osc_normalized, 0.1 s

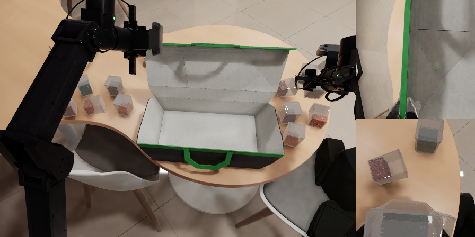R 506 -393 154, 61 -11 -78, -17 -99 0, 49. L 565 103 270, 59 -56 -58, -67 6 -74, 5. Camera 0 -1 704, 57 4 -82, 2 -100 -4

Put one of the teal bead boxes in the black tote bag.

[-0.068, 0.137, 0.042, 0.002, 0.007, 0.026, 0.20, 0.000, 0.000, 0.000, 0.000, 0.000, 0.000, 1.00]
